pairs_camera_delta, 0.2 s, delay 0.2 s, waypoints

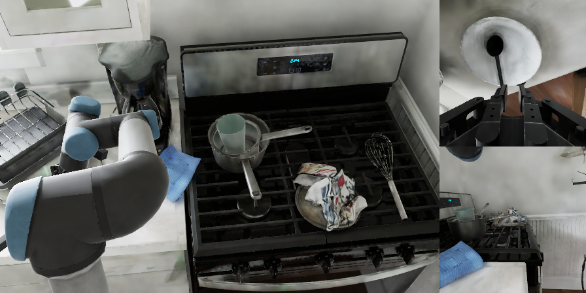R -432 146 1196, -32 87 39, 85 44 -29, 18. Camera 1103, 0 -66 -76

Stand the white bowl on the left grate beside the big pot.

position x=+34 y=-3 z=-37 rotation rx=+8.6 ry=-2.2 rz=+1.5 grip=+7
